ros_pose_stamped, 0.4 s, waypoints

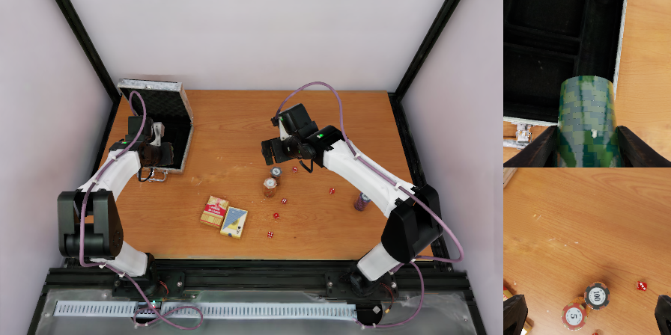R 348 -71 197, 51 31 -80, 39 -91 -11, 89. L 380 292 110, 53 -9 -84, 6 -99 14, 40. Camera -178 1 952, 52 1 -85, 0 -100 -1
right_pose: {position: {x: 0.3476, y: -0.0709, z: 0.1974}, orientation: {x: -0.933, y: -0.174, z: -0.295, w: 0.113}}
right_gripper: {position: 0.0890}
left_pose: {position: {x: 0.3800, y: 0.2925, z: 0.1099}, orientation: {x: 0.959, y: 0.048, z: 0.273, w: 0.060}}
left_gripper: {position: 0.0397}

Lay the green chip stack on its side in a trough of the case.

right_pose: {position: {x: 0.3476, y: -0.0708, z: 0.1976}, orientation: {x: -0.933, y: -0.174, z: -0.295, w: 0.113}}
left_pose: {position: {x: 0.4567, y: 0.3459, z: 0.1361}, orientation: {x: 0.904, y: -0.051, z: 0.423, w: 0.022}}
left_gripper: {position: 0.0276}
